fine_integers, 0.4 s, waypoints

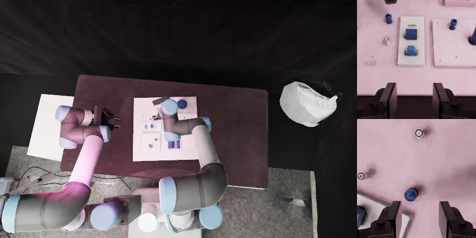R 520 -9 74, 10 18 -98, 38 -91 -13, 31. L 464 232 158, 1 -71 -71, -100 -2 1, 30. Camera 140 -86 1445, 26 -1 -97, -1 -100 1
52006,-887,7356,-29222,-5722,-2060,3081,46424,23151,15803,17801,-17390,7330,3002

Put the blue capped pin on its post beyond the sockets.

52496,949,6426,-31424,-311,53,3072,46504,23139,15862,17796,-17412,7380,3034
